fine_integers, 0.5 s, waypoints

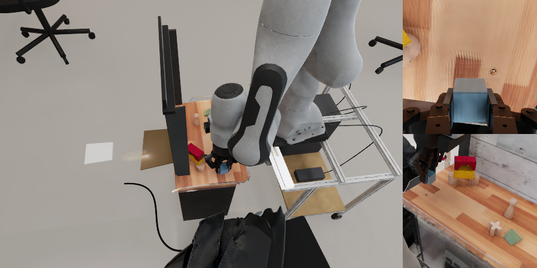R 263 154 51, -1 13 -99, -99 -13 -1, 27. Camera 396 537 819, -8 -57 -82, -99 14 1
26309,15368,5129,-22876,20065,1467,2678

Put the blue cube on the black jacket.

26976,15612,3786,-23174,19917,1586,8
